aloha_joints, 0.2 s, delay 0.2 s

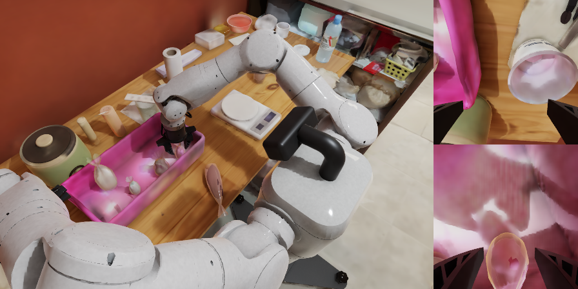R joints 23 -84 -47 -76 -152 18 -56, 448 -14 51, 0 0 -100, -34 -94 0, 48. L joints 108 54 -80 -94 35 -38 2, 480 427 206, 42 4 -91, -9 100 0, 89. Camera -28 321 868, 39 -45 -81, -76 -65 0
[1.879, 0.949, -1.402, -1.646, 0.609, -0.656, 0.027, 0.99, 0.404, -1.470, -0.827, -1.333, -2.657, 0.317, -0.984, 0.54]

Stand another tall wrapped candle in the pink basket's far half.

[1.879, 0.949, -1.402, -1.646, 0.609, -0.656, 0.027, 1.00, 0.456, -1.455, -0.808, -1.343, -2.624, 0.337, -1.028, 0.54]
